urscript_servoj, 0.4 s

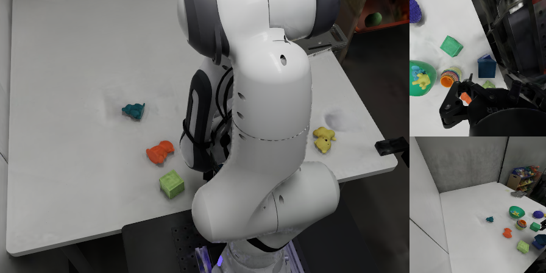R joints 0 13 -5 -169 -19 182 -46, 300 4 130, -1 0 -100, -88 48 1, 88. Camera -293 183 1159, 56 -14 -82, -25 -97 0
servoj([0.0024, 0.2258, -0.0793, -2.9555, -0.3332, 3.1754, -0.8011])
rq_move(0)

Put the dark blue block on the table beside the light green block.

servoj([-0.0080, 0.1903, -0.1489, -2.9857, -0.4444, 3.1893, -0.8411])
rq_move(1)
